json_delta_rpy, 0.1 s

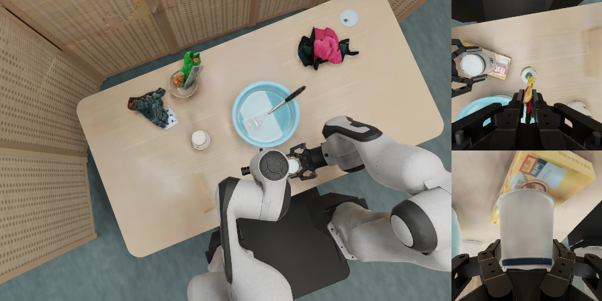R 279 -80 79, -1 81 -58, -100 -1 0, 63. L 313 47 249, 1 1 -100, 9 100 1, 10. Camera 325 154 1329, 7 -2 -100, -32 -95 -1

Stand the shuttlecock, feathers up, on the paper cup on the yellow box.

{"right": {"position": {"x": -0.3, "y": -0.4, "z": -1.1}, "rotation": {"roll": -0.2, "pitch": 0.1, "yaw": 0.0}, "grip": 0.74}, "left": {"position": {"x": -2.0, "y": -11.1, "z": 5.5}, "rotation": {"roll": 0.1, "pitch": 0.1, "yaw": -1.0}, "grip": 0.00}}
